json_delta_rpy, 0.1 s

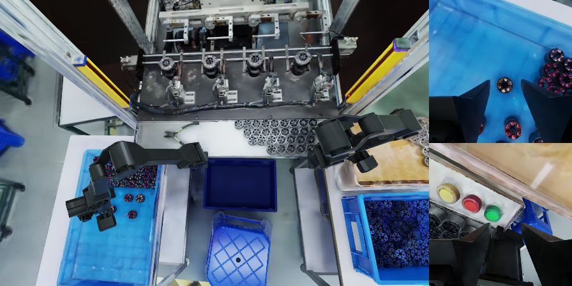R 31 -293 170, -4 32 -95, -89 -44 -11, 43. L -198 626 91, -22 45 -87, 90 43 0, 45. Camera -187 64 1022, 28 11 -95, 3 -99 -11

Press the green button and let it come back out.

{"right": {"position": {"x": 0.2, "y": -0.2, "z": 0.8}, "rotation": {"roll": -0.2, "pitch": -0.2, "yaw": 0.2}, "grip": 0.51}}
